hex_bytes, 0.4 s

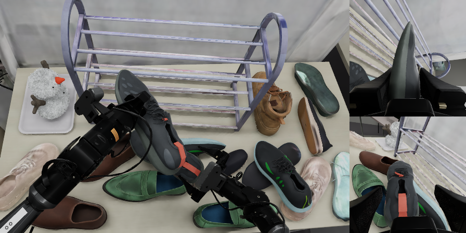R 127 842 256, -65 42 63, 55 -30 77, 99. L -34 623 339, 42 44 79, 54 -83 17, 46. Camera 1046, 8 90 44, 100 -9 0

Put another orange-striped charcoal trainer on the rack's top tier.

7887A37FB83F7C27D9000800800800800800800FFF
